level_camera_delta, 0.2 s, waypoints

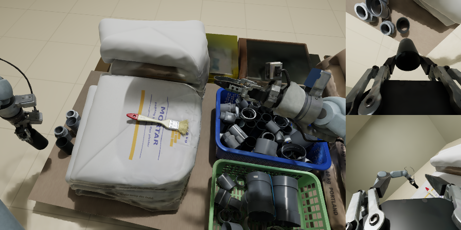R 107 392 357, -95 -9 31, 19 64 75, 92. L -602 792 399, -16 99 -4, 37 2 -93, 58. Camera 1036, 0 84 54, 100 0 0

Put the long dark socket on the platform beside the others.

R500500500500500499501 L503522492497501501459
